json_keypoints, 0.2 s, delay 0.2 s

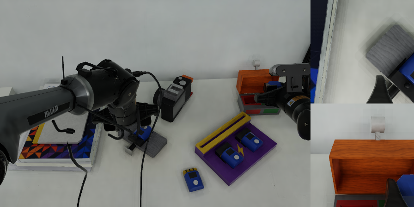R 516 -271 78, 91 1 -41, 1 -100 1, 33. L 401 114 79, 34 1 -94, 12 -99 3, 54. Camera 6 29 581, 67 3 -74, 0 -100 -4
{"right": {"points": [406.2, -271.5, 127.4, 515.5, -244.0, 78.2, 516.1, -297.4, 78.6]}, "left": {"points": [360.2, 112.0, 191.7, 405.0, 77.1, 79.8, 396.2, 150.2, 77.7]}}

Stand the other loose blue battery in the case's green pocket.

{"right": {"points": [397.0, -272.2, 119.3, 505.2, -249.3, 68.4, 506.0, -291.0, 68.4]}, "left": {"points": [360.3, 112.1, 191.8, 405.1, 77.1, 79.8, 396.3, 150.6, 77.8]}}
